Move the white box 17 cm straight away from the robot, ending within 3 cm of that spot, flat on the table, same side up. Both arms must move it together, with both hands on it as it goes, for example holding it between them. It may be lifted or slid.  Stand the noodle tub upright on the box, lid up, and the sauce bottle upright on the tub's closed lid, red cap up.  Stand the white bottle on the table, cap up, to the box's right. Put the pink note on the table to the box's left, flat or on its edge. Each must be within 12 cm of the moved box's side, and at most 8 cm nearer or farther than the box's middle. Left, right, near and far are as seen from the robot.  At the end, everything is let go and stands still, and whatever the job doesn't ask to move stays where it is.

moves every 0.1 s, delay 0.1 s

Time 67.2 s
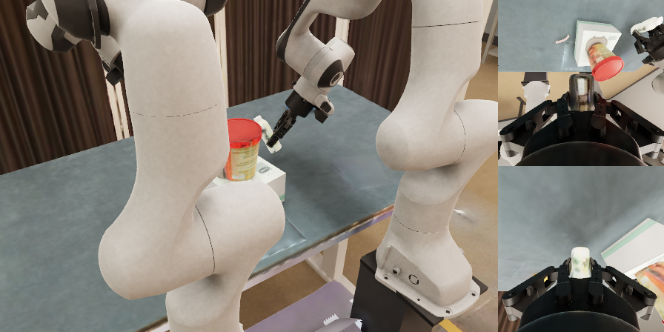C535 R513676536440579486491475404036e570538472 L461616474568566468561473575047e463532393

R519492456507489521490 L545494522481485486490
R519492456508489521490 L545494521481486485490
R518493457507489520490 L543494520481486485490
R514494466506493514490 L530494514486490490490
R513495469505494513490 L527494513487491491490
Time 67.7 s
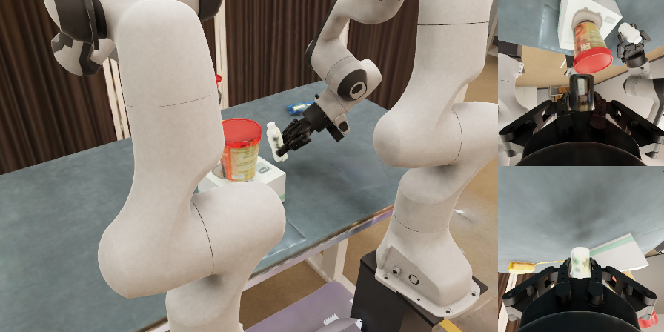C535 R517675523423561480513484402036e575537472 L478616481584544470542482589047e461536401

R511496472505495512490 L525493511488491491490
R510497472504495512490 L525492511488491491490
R510499476503497509490 L521493507491493493490
R510501478503497508490 L519496505491494494490
R509503479503498508490 L517498503492494494490
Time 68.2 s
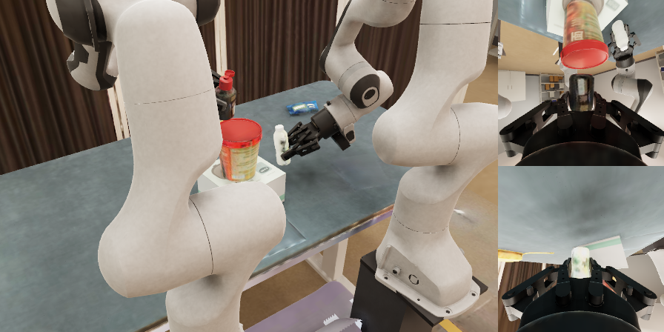C535 R519672516417551476523491403036e578537473 L486616486591533473532490594047e460538405

R509504480502498508490 L516498503492494494490
R509505481501498507490 L514499502493494495490
R509505482501498506490 L514499502494494495490
R509505482501498506490 L513499502494494495490
R509504481501497506490 L514500503494494496490
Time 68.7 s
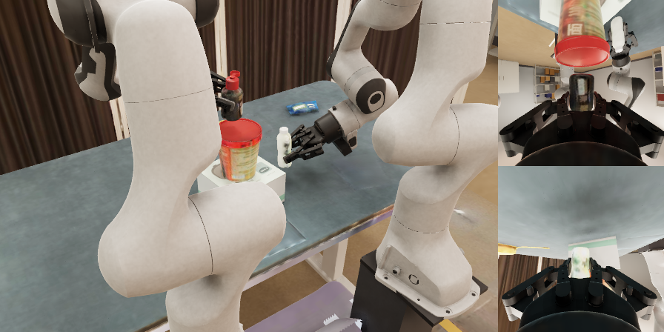C535 R520672513414544474527496404036e580538474 L489617487594525475527495596047e459539407

R509504482501498504490 L512499502495495497490
R509504484 L509499502496496498490
R508504485 L507497501497497499490
R508503486 L506497501498497500490
R508503486 L505496501498497500490
